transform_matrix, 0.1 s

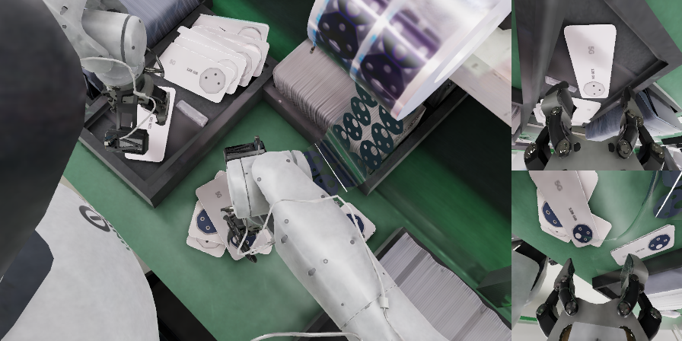R 307 -57 98, 0 1 -100, 84 -55 0, 89. L 304 272 83, -1 1 -100, -62 79 1, 82. Camera 159 -178 965, 23 22 -95, 70 -71 0
right matrix: 0.546 0.838 0.001 0.307 0.838 -0.546 0.006 -0.057 0.006 -0.002 -1.000 0.098; gripper: 0.089
left matrix: -0.788 -0.615 -0.006 0.304 -0.615 0.788 0.005 0.272 0.002 0.008 -1.000 0.083; gripper: 0.082

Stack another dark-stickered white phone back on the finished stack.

right matrix: 0.341 0.940 0.001 0.296 0.940 -0.341 -0.003 -0.004 -0.002 0.002 -1.000 0.070; gripper: 0.090
left matrix: -0.788 -0.615 -0.001 0.304 -0.615 0.788 -0.001 0.284 0.002 0.000 -1.000 0.108
